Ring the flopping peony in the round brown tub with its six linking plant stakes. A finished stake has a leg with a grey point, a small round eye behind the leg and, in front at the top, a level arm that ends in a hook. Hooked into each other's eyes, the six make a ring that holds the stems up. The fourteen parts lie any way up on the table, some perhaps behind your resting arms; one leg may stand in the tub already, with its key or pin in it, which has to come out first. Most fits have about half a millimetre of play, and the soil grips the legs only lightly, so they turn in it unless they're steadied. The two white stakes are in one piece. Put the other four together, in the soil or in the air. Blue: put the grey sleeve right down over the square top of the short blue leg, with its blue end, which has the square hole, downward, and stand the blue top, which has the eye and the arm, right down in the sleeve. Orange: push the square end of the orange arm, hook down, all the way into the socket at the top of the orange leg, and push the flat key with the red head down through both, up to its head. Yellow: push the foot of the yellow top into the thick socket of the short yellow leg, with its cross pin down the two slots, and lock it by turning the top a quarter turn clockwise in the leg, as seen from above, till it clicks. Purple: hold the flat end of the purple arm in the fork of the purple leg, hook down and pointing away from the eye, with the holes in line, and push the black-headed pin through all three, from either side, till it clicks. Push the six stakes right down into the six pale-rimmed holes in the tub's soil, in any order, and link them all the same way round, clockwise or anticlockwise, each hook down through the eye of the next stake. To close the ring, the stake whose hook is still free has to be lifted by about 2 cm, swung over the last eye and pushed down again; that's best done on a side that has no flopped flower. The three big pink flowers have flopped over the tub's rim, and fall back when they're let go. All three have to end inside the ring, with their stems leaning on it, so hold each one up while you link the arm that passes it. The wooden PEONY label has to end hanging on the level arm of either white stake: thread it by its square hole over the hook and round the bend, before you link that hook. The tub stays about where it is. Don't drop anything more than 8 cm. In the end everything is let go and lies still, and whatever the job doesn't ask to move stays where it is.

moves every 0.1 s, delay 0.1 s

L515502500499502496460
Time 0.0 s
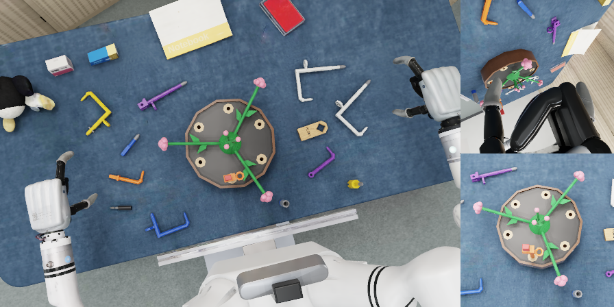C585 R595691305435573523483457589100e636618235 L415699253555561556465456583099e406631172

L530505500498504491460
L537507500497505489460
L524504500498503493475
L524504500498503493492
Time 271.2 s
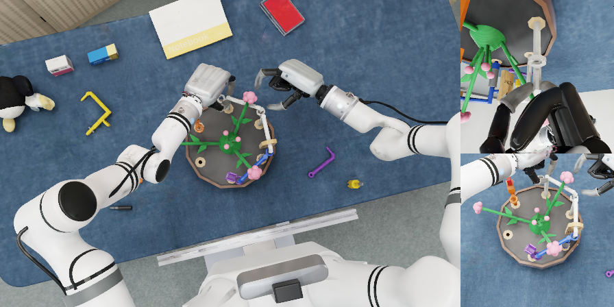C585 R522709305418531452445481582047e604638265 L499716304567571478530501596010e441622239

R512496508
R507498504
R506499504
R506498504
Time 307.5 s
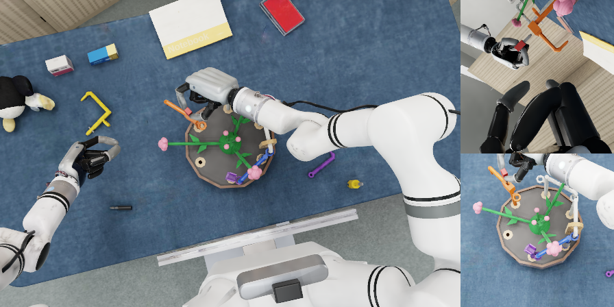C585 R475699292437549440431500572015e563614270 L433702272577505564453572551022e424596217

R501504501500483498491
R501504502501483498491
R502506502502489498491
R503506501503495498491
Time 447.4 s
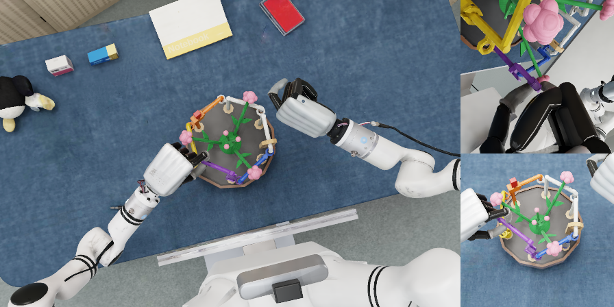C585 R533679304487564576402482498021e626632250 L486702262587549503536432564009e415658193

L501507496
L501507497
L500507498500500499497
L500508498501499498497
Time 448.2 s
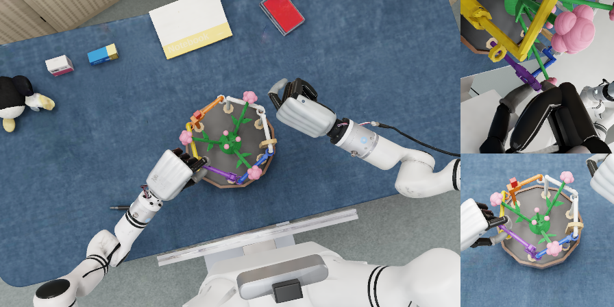C585 R533679304487564576402482498021e626632250 L486707260589545504532429563009e420666192

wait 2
L500502499499499498497
L500504499498498496497
L500505499498498496497
L500505500498498496497
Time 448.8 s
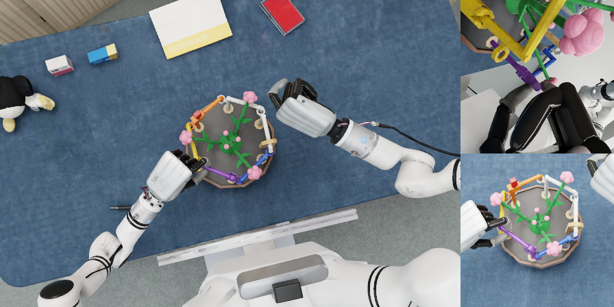C585 R533679304487564576402482498021e626632250 L486708260591542505529429565009e422667192

L499505500498498496497
L499505500498497496497
L500503500499498497497
L500502500
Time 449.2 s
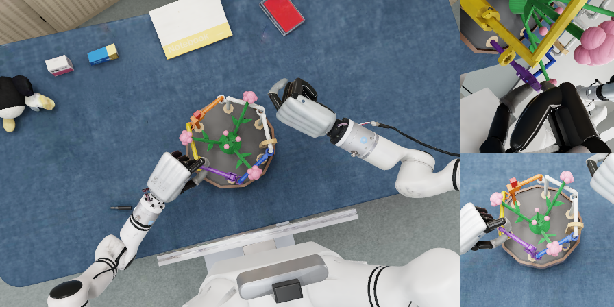C585 R533679304487564576402482498021e626632250 L486710260593537506523430567009e424671191

L500502500
L500502500
L500502500
L500502500
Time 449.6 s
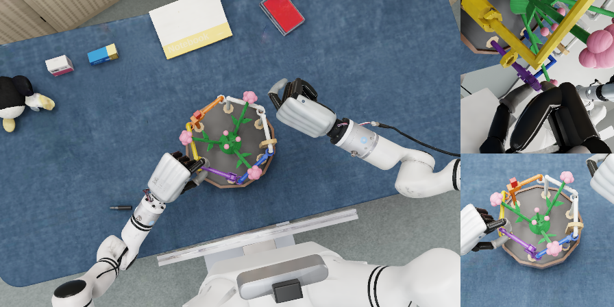C585 R533679304487564576402482498021e626632250 L486711259593536507522430568009e426672191

L500502500
L500502501
L500503501
L500502500
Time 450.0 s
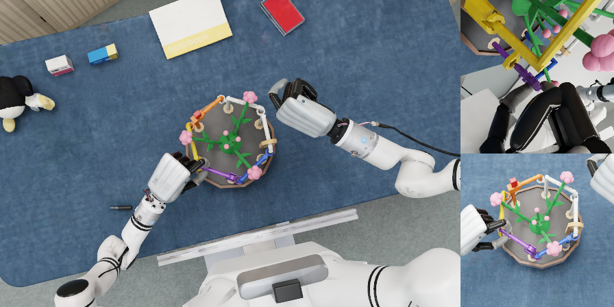C585 R533679304487564576402482498021e626632250 L486712259593536507522430568009e427672191

L500502500
hold
L500502500
L500502500
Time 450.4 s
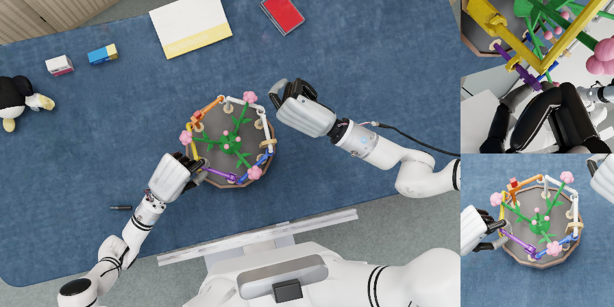C585 R533679304487564576402482498021e626632250 L486713259593536507522430568009e428673191

L501502500
L501502500
L500503500
L500504500
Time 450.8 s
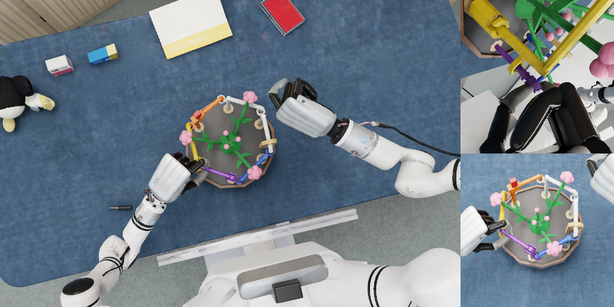C585 R533679304487564576402482498021e626632250 L486714259593536507522430568009e429674191

L501504501
L501503501
L501502500
L500501500
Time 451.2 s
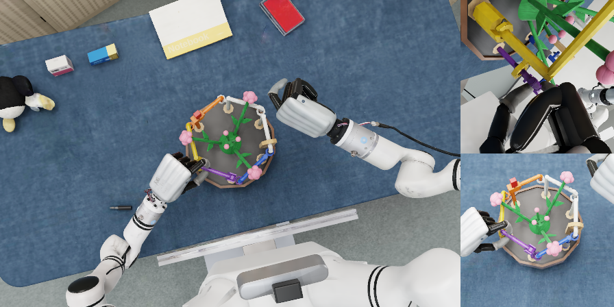C585 R533679304487564576402482498021e626632250 L486716259593536507522430568009e430676191

L500502500
L500503501
L500503501
L500500500
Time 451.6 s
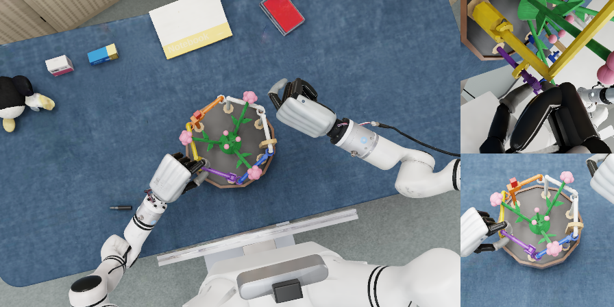C585 R533679304487564576402482498021e626632250 L486716259593535507522429567009e431676192

L500500500500500500497
hold
hold
hold
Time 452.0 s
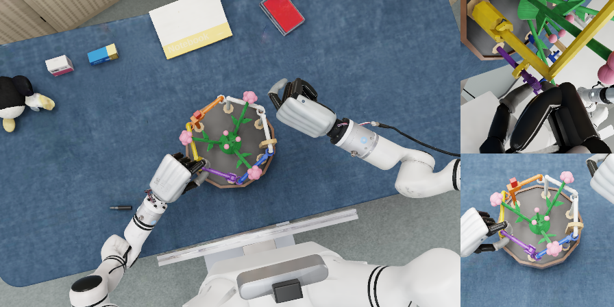C585 R533679304487564576402482498021e626632250 L486716259593535507522429567009e432677192

hold
L499501501499500497497
L499502502498501495497
L499503502498501494497
L499503502498500494497
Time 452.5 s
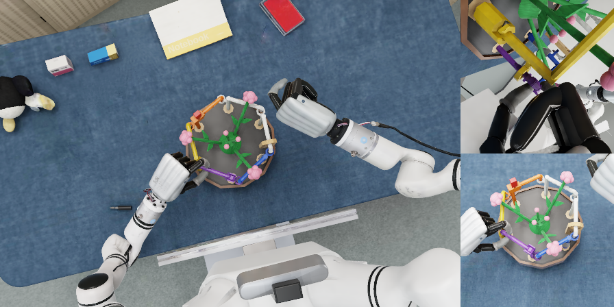C585 R533679304487564576402482498021e626632250 L486716260595530505519430569009e435678192

L500501501499500497497
hold
hold
hold
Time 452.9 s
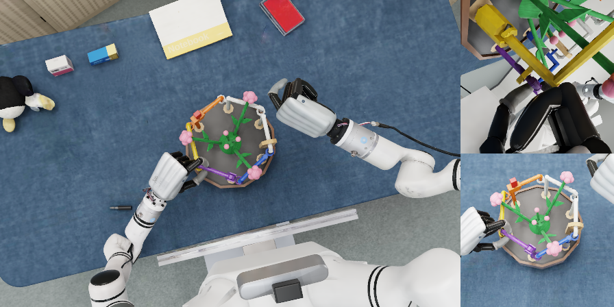C585 R533679304487564576402482498021e626632250 L486717260596527504516430570009e439681193

hold
L500500500500500500525
L500500500500500500525
L500500500500500500513
L500500500500500500505
hold
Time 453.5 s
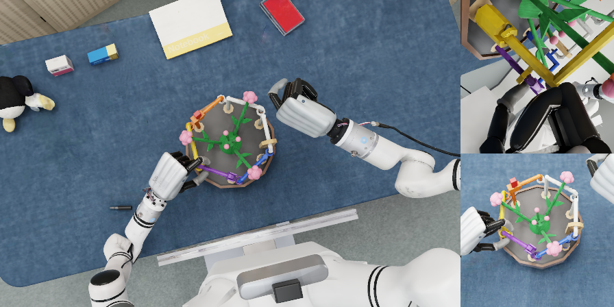C585 R533679304487564576402482498021e626632250 L486717260596527504516430570022e439681193

hold
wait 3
L495497497
L489495493
L478496489499499501500
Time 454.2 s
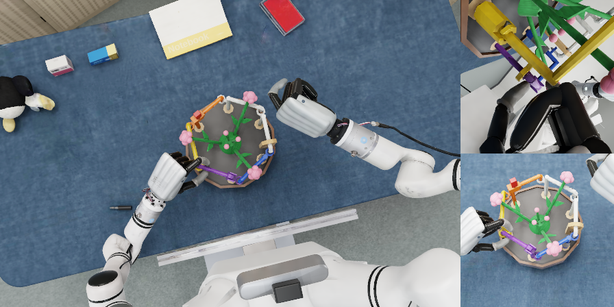C585 R533679304487564576402482498021e626632250 L485716259596526504516430570022e437680193

L471496485498498502500
L467505490494496505500
L467515496491494507500
L472517499492495507500
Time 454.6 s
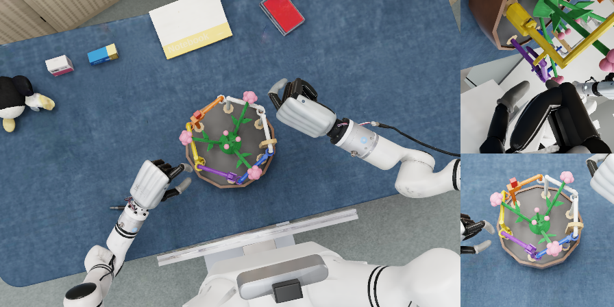C585 R533679304487564576402482498021e626632250 L473717255595531506516435574022e429675188

L473517499492495507500
L471518499490494507500
L473516498491494507500
L472516495491494507500
